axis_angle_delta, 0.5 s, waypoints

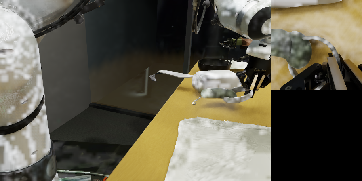R 429 -591 55, 24 2 -97, 8 -100 0, 10. Camera -327 -229 344, 93 5 -35, 5 -100 0

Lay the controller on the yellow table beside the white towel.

position: -0.1 -0.8 -1.9; rotation: -0.17 0.86 -0.49 2.5; gripper: 0.0
